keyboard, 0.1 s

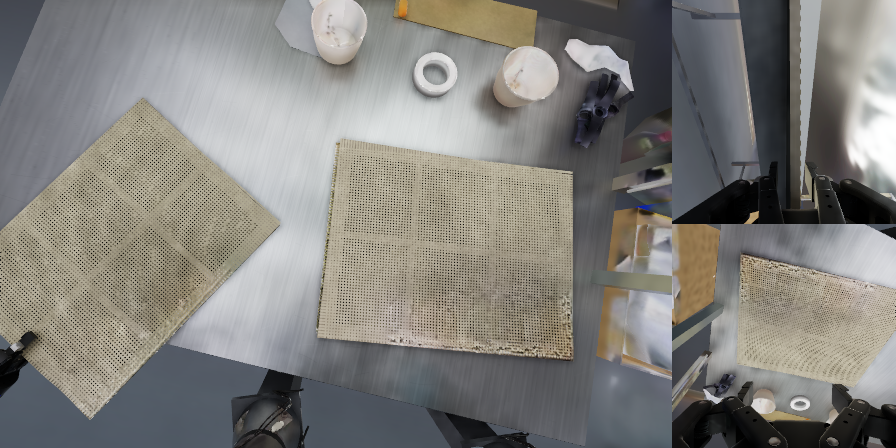R 437 263 -152, -3 87 49, -100 2 -9, 88. L -677 681 -192, 67 0 74, 0 -100 -1, 33. Camera 686, 4 99 11, 100 -4 0

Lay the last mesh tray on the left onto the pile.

L> w1
